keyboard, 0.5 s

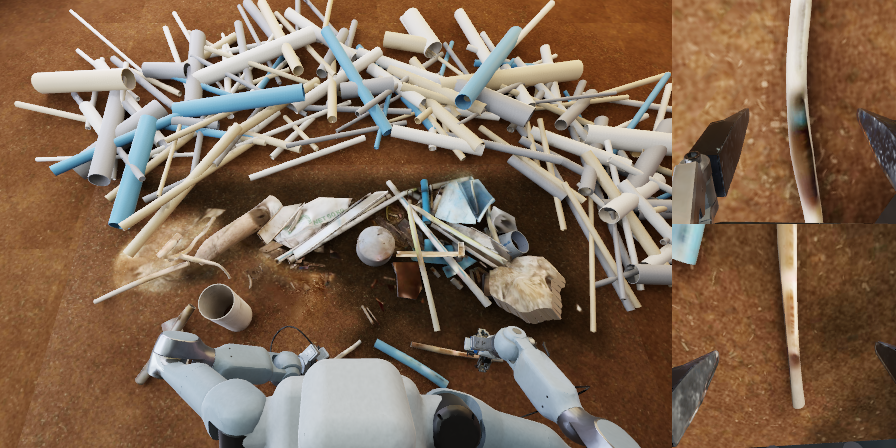R 536 1407 105, 0 100 1, 16 -1 99, 100. L -29 1501 61, 39 92 6, 61 -21 -76, 69. Camera 1567, 1 91 41, 100 -1 0

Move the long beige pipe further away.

L> d9 f22 w1
